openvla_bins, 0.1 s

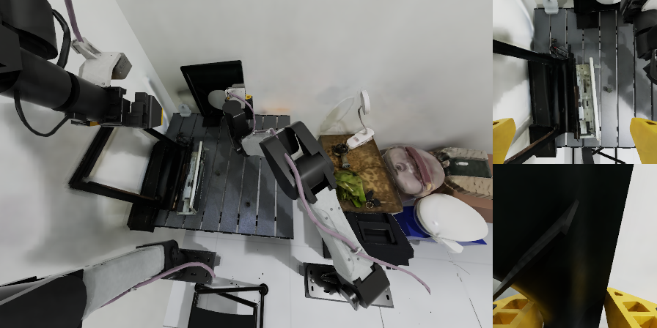R -24 -258 675, 5 -85 52, 100 0 -10, 45. L -241 -98 368, 9 1 100, 99 5 -9, 94. Camera 580, -7 -47 -88

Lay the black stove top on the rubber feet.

129 128 122 128 129 128 0 128 128 128 128 128 128 255
